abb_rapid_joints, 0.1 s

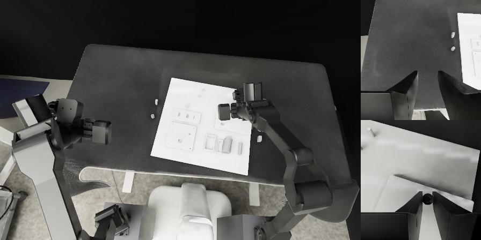R joints 12 108 74 -22 1 0, 464 -152 68, 56 11 -82, 20 -98 0, 10. L joints 31 67 78 -67 21 27, 266 337 261, 63 -4 -77, -5 -100 1, 25. Camera 19 55 854, 43 2 -90, 8 -100 2
T_ROB_R: MoveAbsJ [12.1,107.8,74.1,-21.6,0.5,0.4], vmax, fine, tool0;
T_ROB_R: g_MoveTo 10.1;
T_ROB_L: MoveAbsJ [30.8,66.9,77.9,-66.9,21.1,27.2], vmax, fine, tool0;
T_ROB_L: g_MoveTo 24.5;

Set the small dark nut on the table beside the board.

T_ROB_R: MoveAbsJ [13.5,106.9,73.8,-22.0,1.1,1.4], vmax, fine, tool0;
T_ROB_R: g_MoveTo 3.9;
T_ROB_L: g_MoveTo 24.7;
